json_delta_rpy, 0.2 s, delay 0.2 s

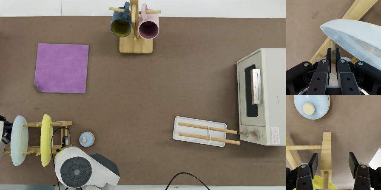R 297 284 106, -4 42 -90, -100 -6 2, 54. L 403 476 137, 0 0 -100, -77 -64 0, 9. Camera 436 -18 875, 12 -1 -99, 0 -100 1

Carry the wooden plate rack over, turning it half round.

{"right": {"position": {"x": 0.0, "y": 0.3, "z": -0.2}}, "left": {"grip": 0.00}}
